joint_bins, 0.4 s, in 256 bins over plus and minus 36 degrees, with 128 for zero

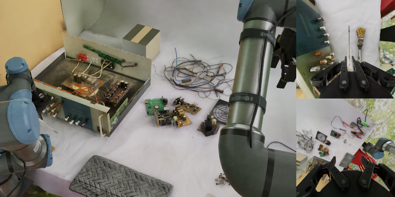R joints -77 -90 -60 -122 100 72, 438 -391 514, -9 15 -98, -87 -50 0, 87. L joints -49 -59 -151 -55 85 -220, 290 452 80, 13 0 -99, -98 17 -13, 18. Camera -581 -507 1307, 65 34 -68, 46 -89 0

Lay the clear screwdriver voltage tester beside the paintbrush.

128 128 128 128 128 128 254 138 129 119 136 126 138 1
